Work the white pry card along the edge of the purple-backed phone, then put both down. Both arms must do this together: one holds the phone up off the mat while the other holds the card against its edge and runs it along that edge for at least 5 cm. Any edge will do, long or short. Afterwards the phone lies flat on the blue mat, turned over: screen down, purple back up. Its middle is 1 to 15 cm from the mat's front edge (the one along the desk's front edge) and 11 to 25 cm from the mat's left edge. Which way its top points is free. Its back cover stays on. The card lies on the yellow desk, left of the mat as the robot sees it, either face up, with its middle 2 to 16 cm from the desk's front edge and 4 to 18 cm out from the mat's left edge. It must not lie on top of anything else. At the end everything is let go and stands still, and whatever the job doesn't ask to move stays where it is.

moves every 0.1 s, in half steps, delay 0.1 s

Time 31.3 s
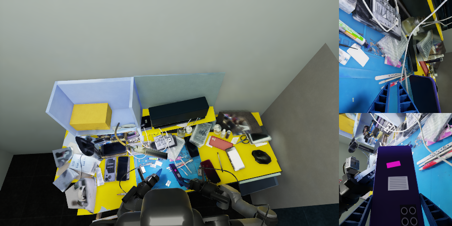C561 R517813310414534539546583530073e605739249 L486817327549543576557418509009e430770214

R523508504516490485490 L495508517503510520500
R523506506516488485490 L493508519503508520500
R529506505521484480490 L495514519504512526500e478506536
R525506504516488485490 L497506519505510519500e469504534
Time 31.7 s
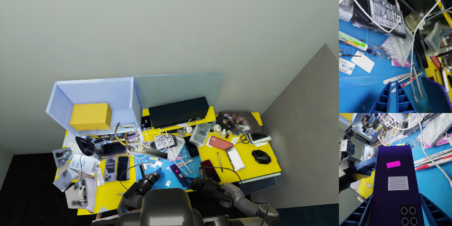C561 R521815310415539535552573545073e607737251 L485819330548549573570429502007e430771218

R523506504516490485490 L499510516504512522500
R527508504521486480490 L497516517502512526500
R523506506516488485490 L497508517503510520500
R523504506516488485490 L497508517505510519500e477500534
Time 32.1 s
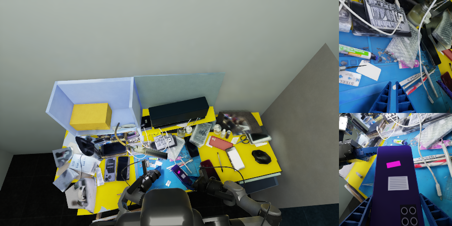C561 R526817310417545532555560558073e608734252 L485822333545555571581441495007e426772225

R527508506521486480490 L495514519504512526500e474500541
R523506504516490485490 L498512514504512522500
R521504505514490487490 L500508514503510518500
R523506504518488485490 L498514512504510522500
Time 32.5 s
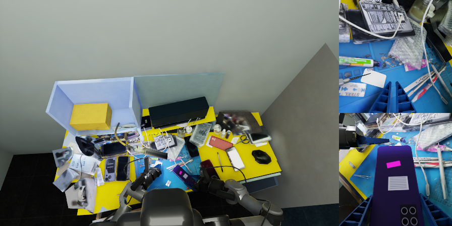C561 R530818311419550531555547569073e609732253 L484824337541559569588454487007e423772232

R525506506517488483490 L498512514504510522500
R515502504509494490490 L503506508502506512500e482496527
R515502504509494492490 L501506508502506510500e479496530
R517504503512492490490 L499510508503508516500
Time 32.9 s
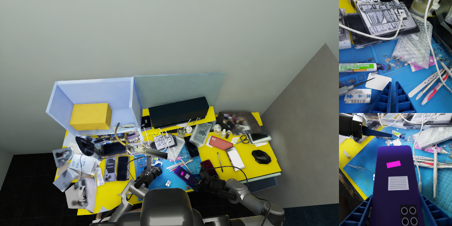C561 R533819311421554530553536577073e610730253 L483826339538563568592465482007e422772236

R521504505512492488490 L500510510503508516500
R519504503510494488490 L503508508502508514500
R513502504509496492490 L501506506502506510500
R513502504507496493490 L501508504502504510500e488496522
